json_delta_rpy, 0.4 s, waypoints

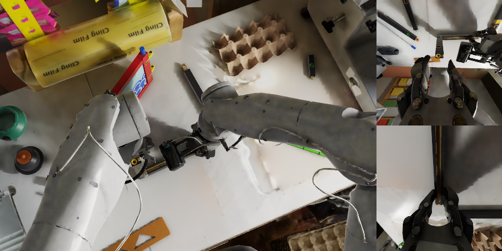R 440 -123 13, -1 26 -97, 100 5 0, 19. L 431 33 196, 0 0 -100, 3 -100 0, 39. Camera 200 2 1063, 28 -12 -95, -39 -92 0

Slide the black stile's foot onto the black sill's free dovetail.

{"right": {"position": {"x": 0.0, "y": 0.2, "z": 0.1}, "grip": 0.03}, "left": {"position": {"x": 19.5, "y": 77.7, "z": -27.0}, "rotation": {"roll": -4.7, "pitch": -6.7, "yaw": 24.3}}}
